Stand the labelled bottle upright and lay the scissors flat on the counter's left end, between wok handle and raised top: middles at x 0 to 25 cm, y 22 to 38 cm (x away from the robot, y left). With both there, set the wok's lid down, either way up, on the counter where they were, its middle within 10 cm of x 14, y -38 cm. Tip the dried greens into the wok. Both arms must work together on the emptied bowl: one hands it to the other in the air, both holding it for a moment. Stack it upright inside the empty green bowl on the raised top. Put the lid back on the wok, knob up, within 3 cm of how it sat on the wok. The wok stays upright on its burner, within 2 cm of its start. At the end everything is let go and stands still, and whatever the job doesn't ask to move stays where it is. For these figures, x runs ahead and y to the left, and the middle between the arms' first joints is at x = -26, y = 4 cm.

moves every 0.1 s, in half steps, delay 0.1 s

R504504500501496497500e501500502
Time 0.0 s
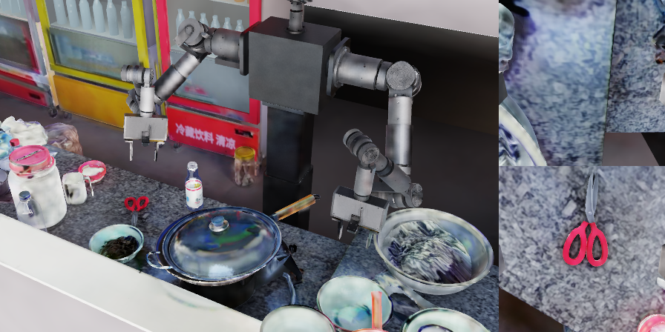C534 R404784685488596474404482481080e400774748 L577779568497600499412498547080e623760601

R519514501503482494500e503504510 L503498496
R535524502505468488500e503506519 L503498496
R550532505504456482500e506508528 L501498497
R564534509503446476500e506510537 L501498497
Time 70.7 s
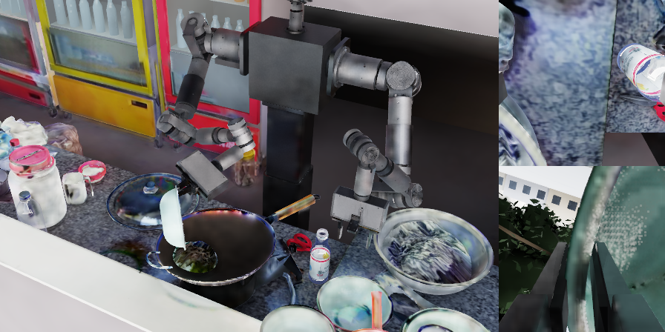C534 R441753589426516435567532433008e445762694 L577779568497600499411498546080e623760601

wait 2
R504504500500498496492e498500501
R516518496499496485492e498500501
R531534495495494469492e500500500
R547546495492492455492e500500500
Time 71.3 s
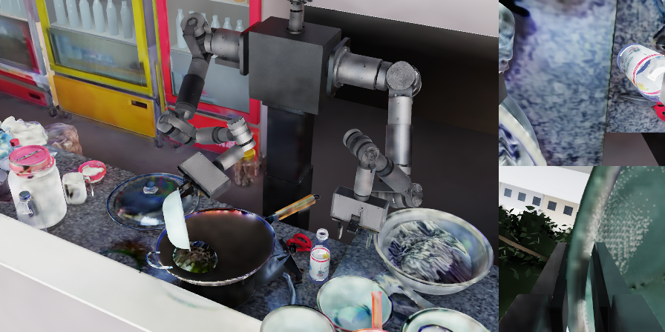C534 R445757588431524432572522434008e445762694 L577779568497600499411498546080e623760601

R563554496492492443492e500500500
R581556500492494434492e502498499
R596552505493496427492e502498499
R610542514497496422492e500498500
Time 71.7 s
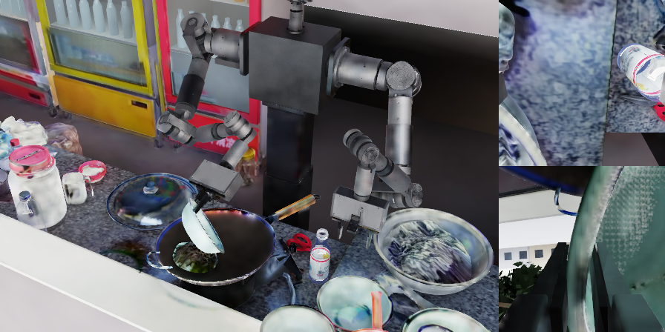C534 R460768588449546428577486437008e445762694 L577779568497600499411498546080e623760601

R618532521499498421492e500498500
R620520529502500424492e500498500
R617508537507500428492e500498500
R608496542509502432492e500498500
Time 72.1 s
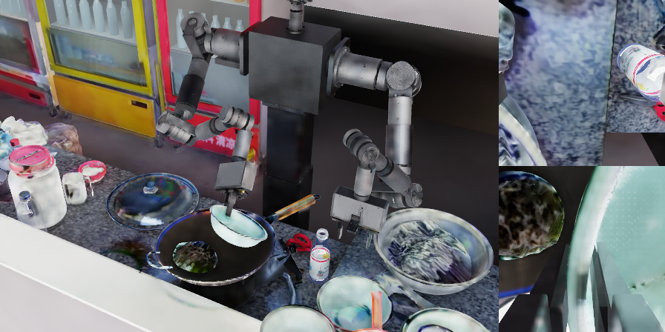C534 R489774595488569428553443437008e445762694 L577779568497600499411498546080e623760601

R594488540510502442492e500500500
R577484538511502453492e500498500
R557486531509500466492e500498500
R532490517506500481492e498500501
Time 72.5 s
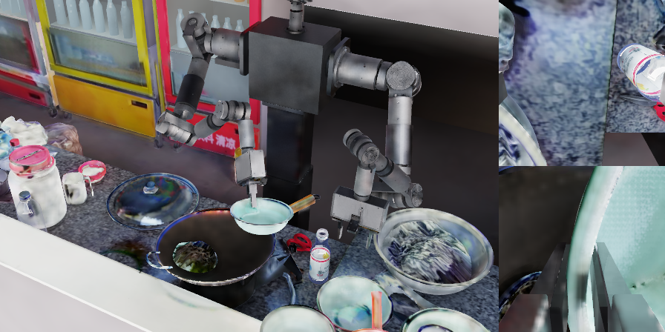C534 R507772603513574434529433431008e445761694 L577779568497600499411498546080e623760601

R510496506501500493492e500500500
hold
hold
hold
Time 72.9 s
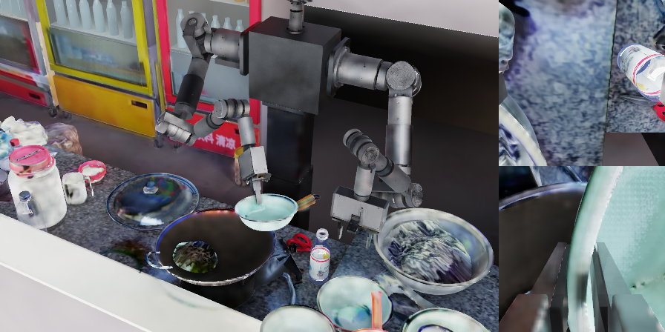C534 R508771603516574434527433431008e445761694 L577779568497600499411498546080e623760601

hold
L475484504502502508460
L447466508504506516460
L422452510504508525479e480472479
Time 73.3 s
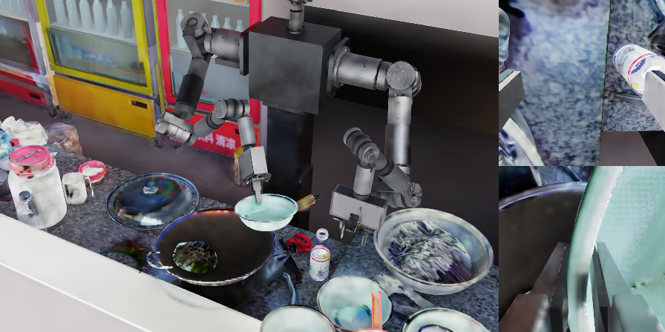C534 R508771603516574434527433431008e445761694 L573776569492600501413493548045e621758600

L409444512506508528495e482466475
L413440510505508527500
L409440512505508527500
L406440514506510528500e469472485
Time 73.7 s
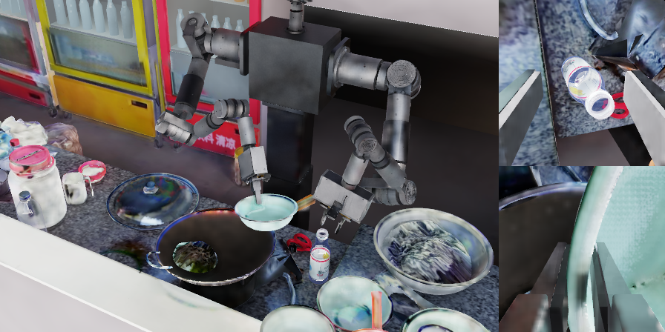C534 R508771603516574434527433431008e445761694 L554765572472596506419473552041e615753596

L406440514506510528500e475472484
L428450509503506523500
L438458508504504520500
L464478505503504510500
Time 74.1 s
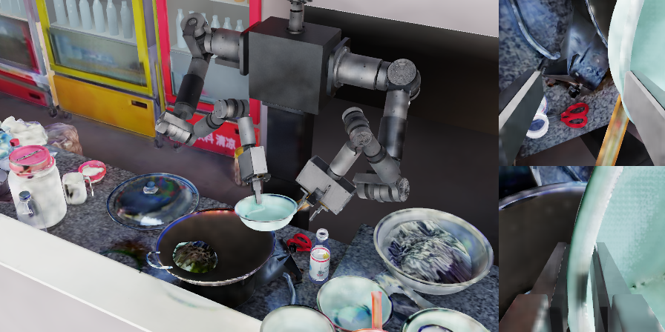C534 R508771603516574434527433431008e445761694 L537755574456589512428457555041e609750595

L489494501
hold
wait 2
R510486497
R520470494
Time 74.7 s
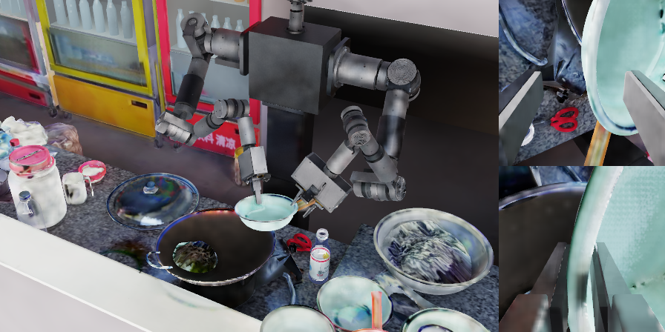C534 R507771603515574435527433431008e446760692 L536754574455588512429456555041e607749595

R529456491
R531452490
R526460493
R520472494e534488491
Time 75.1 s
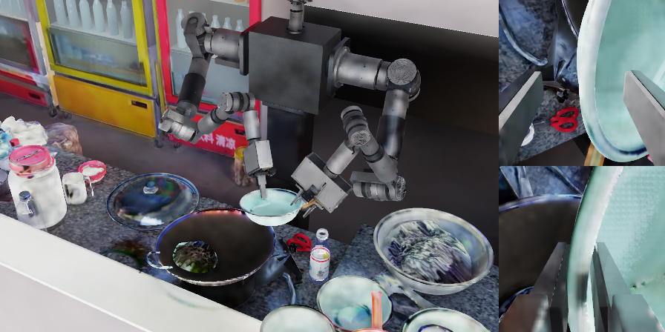C534 R512764602515574434527433431008e450756689 L536754574455588512429456555041e607749595

R510486497e526498498
R507496501
hold
hold
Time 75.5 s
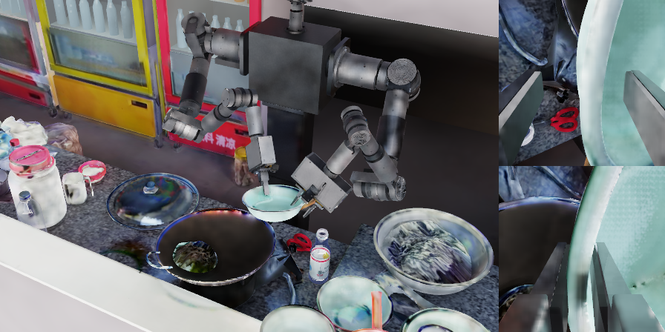C534 R513760601515573434527432431008e453755688 L536754574455588512429456555041e607749595

hold
L498500501500500500489
L496500502500500500489
L496500505500500500495
L497500504
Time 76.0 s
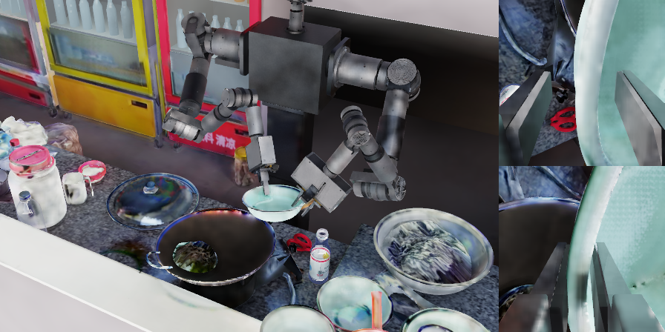C534 R514760601515573434527432431008e453755688 L535754575455588512429456556032e607749595

L498500501500500500469
L498500501500500500469
L498500501500500500488
L500500500500500500489
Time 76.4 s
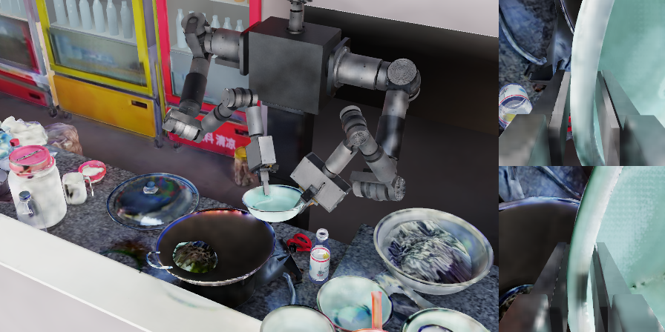C534 R513760601515573434527432431008e453755688 L535754575455589512429456555012e607749595

L500500500500500500489
L500500500500500500489
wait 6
R500500500500500500532
R500500500500500500532
R500500500500500500518 L500500500500500500492
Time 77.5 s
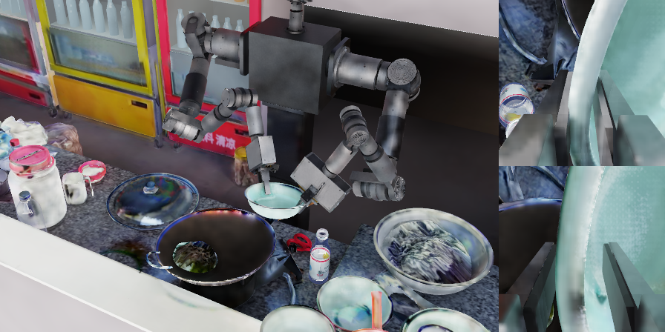C534 R514760601515573434527432432030e453755688 L535754575456589512429457556009e607749595

L500500500500500500492
L500500500500500500492
hold
R495482516
R493464533
R486446546500500500526
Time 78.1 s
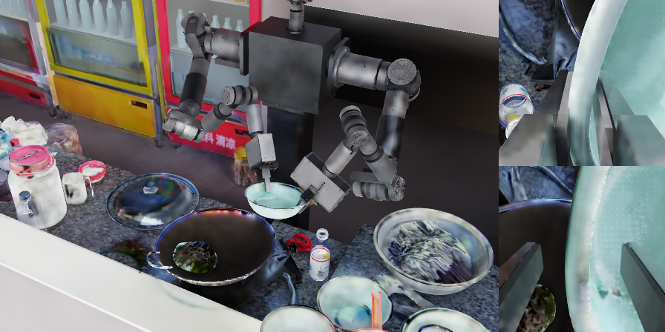C534 R513757605515574434527433431040e453754687 L535754575456589512429457556009e607749595

R481438553500500500526
R471444547497500499509
R464452542e495496498
R476474522e503500501
